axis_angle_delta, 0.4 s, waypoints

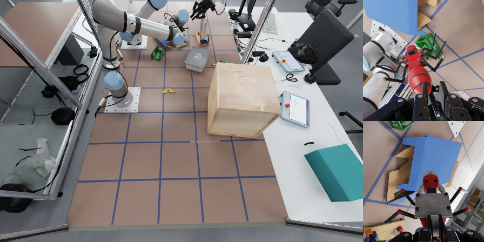R 435 164 280, -11 77 -63, -54 48 69, 11. L 551 174 336, -72 -5 -69, 49 -74 -46, 20. Camera 421 -1124 993, 3 49 -87, 100 -3 2

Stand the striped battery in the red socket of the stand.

right position: 0.0 0.0 0.0; gripper: 0.0
left position: -3.3 -1.8 2.0; rotation: 0.72 0.37 0.59 20.2; gripper: 1.9
